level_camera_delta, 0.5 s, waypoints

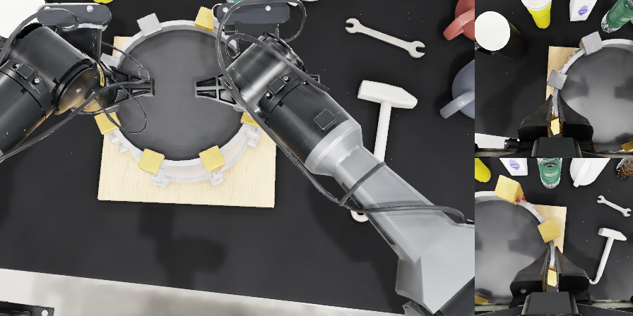R 22 664 247, -1 95 31, 100 0 5, 7. L -170 664 239, -1 97 24, 100 0 1, 7. Camera 800, 0 97 22, 100 0 0

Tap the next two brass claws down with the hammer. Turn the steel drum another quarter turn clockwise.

R498493465503543509493 L509494536503544500493
